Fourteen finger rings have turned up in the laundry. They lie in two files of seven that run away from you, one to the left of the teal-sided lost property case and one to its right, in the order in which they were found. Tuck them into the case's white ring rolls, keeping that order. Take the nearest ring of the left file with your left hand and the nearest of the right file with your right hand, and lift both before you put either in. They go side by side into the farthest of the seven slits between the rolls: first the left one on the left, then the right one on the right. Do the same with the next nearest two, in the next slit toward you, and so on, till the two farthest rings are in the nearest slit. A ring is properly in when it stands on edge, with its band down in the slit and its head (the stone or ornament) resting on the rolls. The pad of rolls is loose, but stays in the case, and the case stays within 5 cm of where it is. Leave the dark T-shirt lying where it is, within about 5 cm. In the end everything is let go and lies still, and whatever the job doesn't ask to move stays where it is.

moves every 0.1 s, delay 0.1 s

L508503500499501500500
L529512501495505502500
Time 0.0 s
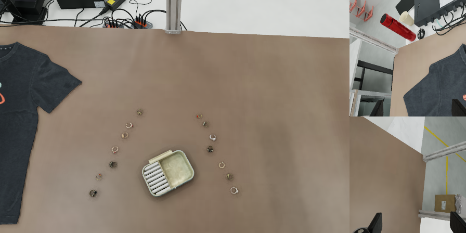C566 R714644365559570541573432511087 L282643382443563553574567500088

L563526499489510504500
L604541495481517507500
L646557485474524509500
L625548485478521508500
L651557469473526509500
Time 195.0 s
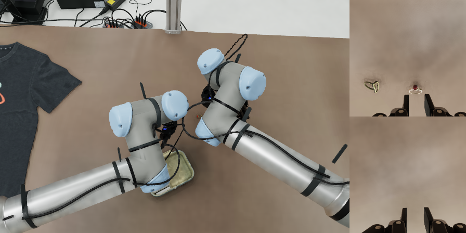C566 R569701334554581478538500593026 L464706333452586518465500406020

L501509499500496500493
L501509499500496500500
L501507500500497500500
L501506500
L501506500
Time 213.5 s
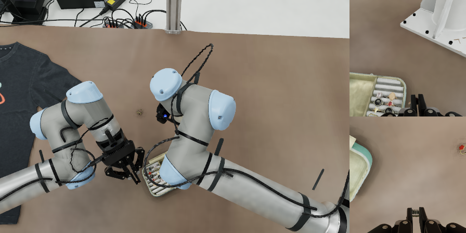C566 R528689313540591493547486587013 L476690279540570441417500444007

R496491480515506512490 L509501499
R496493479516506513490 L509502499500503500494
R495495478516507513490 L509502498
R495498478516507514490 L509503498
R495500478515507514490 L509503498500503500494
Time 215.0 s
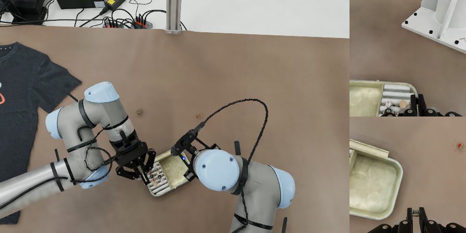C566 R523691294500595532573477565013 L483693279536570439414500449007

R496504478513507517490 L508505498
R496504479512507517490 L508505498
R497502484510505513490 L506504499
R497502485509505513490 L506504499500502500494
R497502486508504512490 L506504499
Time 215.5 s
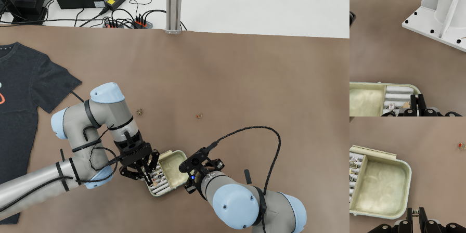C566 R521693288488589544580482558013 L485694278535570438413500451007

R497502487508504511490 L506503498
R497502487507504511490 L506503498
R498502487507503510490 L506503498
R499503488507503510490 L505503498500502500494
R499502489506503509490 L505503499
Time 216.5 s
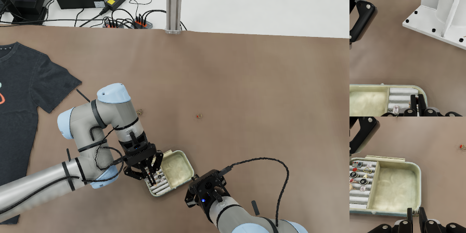C566 R519694281474579556586493550013 L487696278533570437412499453007

R500502494504502505490 L504502498
R500501495503501504490 L503501499
R501501496503501504490 L503501499
R501501496502501504490 L503501499501501500494
R501501497502501503490 L503501499
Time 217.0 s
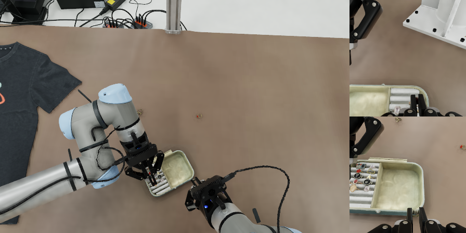C566 R519694279471576558587495549013 L488696278533570437412499453007

R501501497502501503490 L502501499
R501501497502501503490 L502501499
R501501497502501503490 L502500499
R500501496502501503490
R500501496502501503490 L502500499
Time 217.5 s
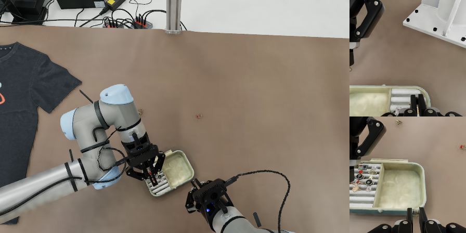C566 R518695278469574560588497548012 L489696278532571437411500454007

R500501496502501503490 L501501499499501499494
R501500497502501503490 L501501500
R501500497502501503490
R501500498502501503490
R501500498
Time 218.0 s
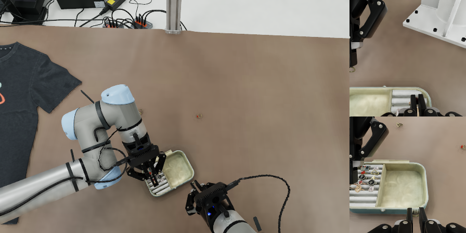C566 R518695277467572562588499547012 L489697278532570437411500455007

hold
hold
hold
hold
hold
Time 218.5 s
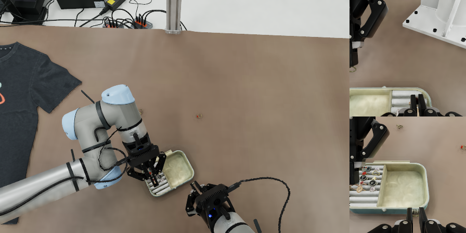C566 R518695277467571562588500547012 L489697278532570436411500455007

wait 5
L501501499
L501502498
L501503498
L501503497
L501504496
L502504496
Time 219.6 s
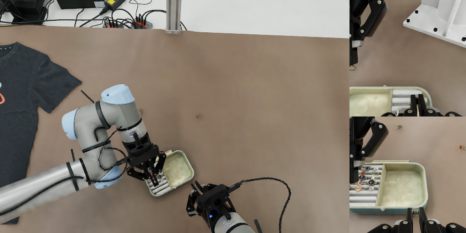C566 R518695277467571562588500547012 L489697278533570437411500454007

L502504496
L502504496
L502504496
L502504497
L501504497
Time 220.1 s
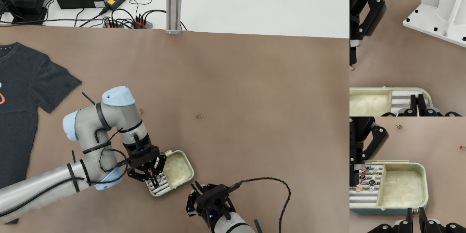C566 R518695277467571562588500547012 L489698277532570437411500454007

L501504498
L501504498
L501504499
L501505499
L501504499
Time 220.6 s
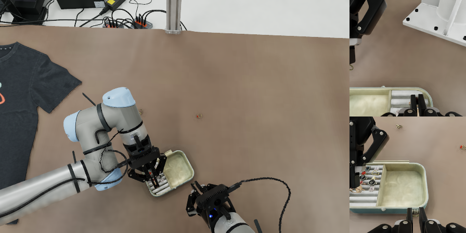C566 R518695277467571562588500547012 L490699277532570437411500454007

L501504498
L501504498
L501504498
L501504498
L500505499
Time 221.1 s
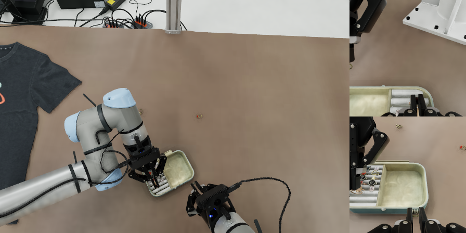C566 R518695277467571562588500547012 L490700277533570437411500454007

L500504499
L500505499
L500505499
L500505499
L501505499
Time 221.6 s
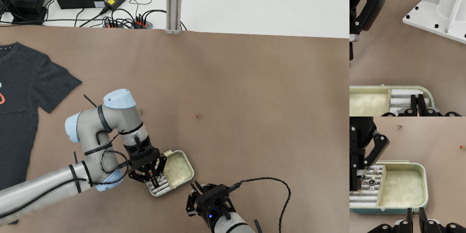C566 R518695277467571562588500547012 L490701277532570437411500454007

L501505499
L501504499
L501503499
L500502499
hold
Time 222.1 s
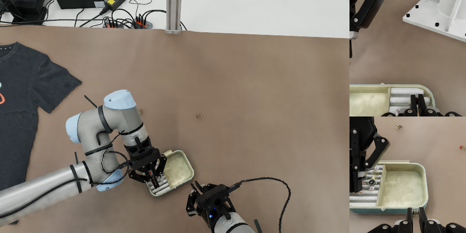C566 R518695277467571562588500547012 L490702277532570437411500454007

hold
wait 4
R499499500 L501499500501500501514
R497498500 L500499500501500501506
R495496501 L500499500501500501506
R492494501 L500499500500500500506
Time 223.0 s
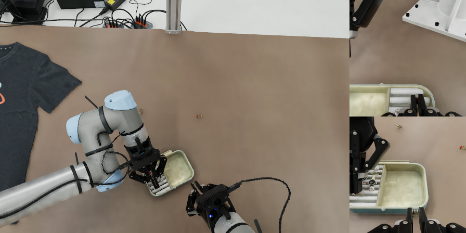C566 R518695277467571562588500547012 L490702277532571437411500455008

R491492501 L499494501500500500505
R490492501 L499489502500500500495
R490492500 L498485503
R492493500 L497483508501498502519
R493495500 L495483512503497503519
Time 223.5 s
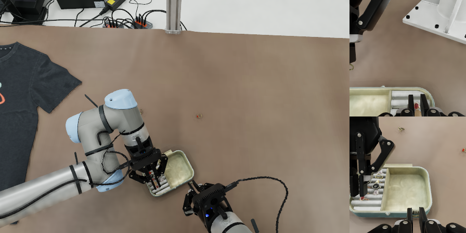C566 R515693277467571563588500547012 L490700277532571437411500455013

R495496500 L494484516504496505519
R496497500 L494484518505495506519
R496497500 L493484519506494507512
R496497500 L493484520506494507500
R497497500 L494487517505495506500
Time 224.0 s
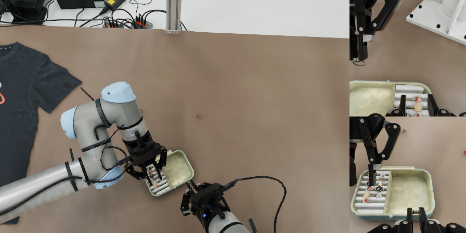C566 R514692277467571563588500547012 L489694281530576442413497451032

R497498500 L494487517505495505500
R497498500 L494488518506496505500
R497498500 L493487519506496505500
R497498500 L493486520507495506500
R497498500 L493486521507495506500
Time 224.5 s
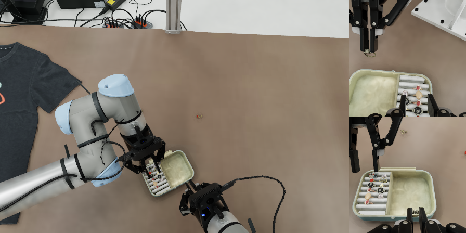C566 R513691277467571563588500547012 L487690286528580448415495447032

R497499500 L493485521507495506500
R498499500 L493486520507495505500
R497499500 L493486520507496505500
R498499500 L493486521508496505500
R497499500 L493486521508496505500
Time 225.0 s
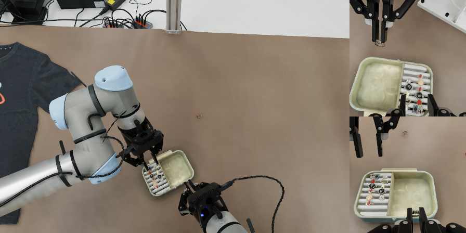C566 R513691277467571563588500547012 L486686292526586455418495443032

R497500499 L493485521509497505500
R497500499 L494485521509497505500
R497500499 L495484521509497505500
R498500499 L496486518508497504500
R496501499 L495488519513498506500
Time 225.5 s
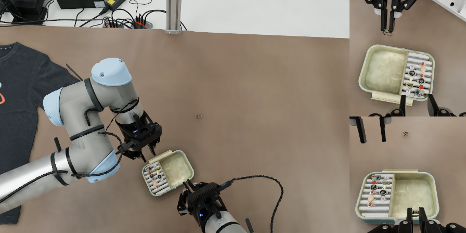C566 R512691277467571563588500547012 L484682298522591464420496440032

R495501499 L495489520519499507500
R494501499 L494491523524502509500
R493502499 L494493523527505510500
R492502499 L494497524527510510500
R492503499 L494499524526515509500
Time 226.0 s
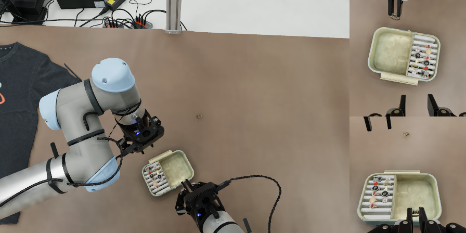C566 R510691277467571563588500547012 L482679304514598485420502441032

R492503499 L494502524523521508500
R492504499 L494505523520525507500
R492504499 L495508522517528505500
R492504499 L495510522515530503500
R492505499 L496511521514531502500
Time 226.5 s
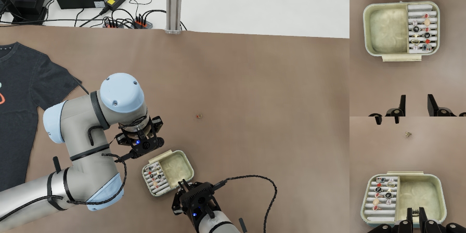C566 R508691278467571563588500547012 L480680311505600505407507463032

R492505499 L495513521514531501500
R492505499 L494514520514531501500
R492505499 L494514520515530501500
R492505499 L494514520515530501500
R492505499 L494514520515530501500
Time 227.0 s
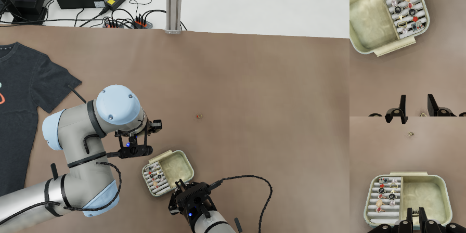C566 R505692278467571563588500547012 L478684317508598517401509495032

R492506499 L494514521515530502500
R493506499 L494514521515530503500
R493506499 L494515520512523502500
R493505499 L494515520508516502500
R492505499 L494515519505509501500
